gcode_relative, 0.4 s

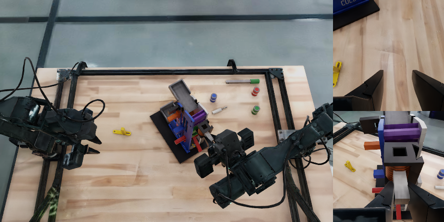R -38 -110 272, 73 47 -50, 52 -85 -5, 13. L -46 238 223, -13 -57 -81, -99 3 14, 30. Camera -310 11 1041, 43 1 -90, 0 -100 -1

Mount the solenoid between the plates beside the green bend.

T1 G91 G1 X4.0 Y-0.2 Z-6.9 A-2.1 B-0.8 C0.0 S0.0
T2 G91 G1 X0.0 Y0.0 Z0.0 A0.0 B0.0 C0.0 S30.3
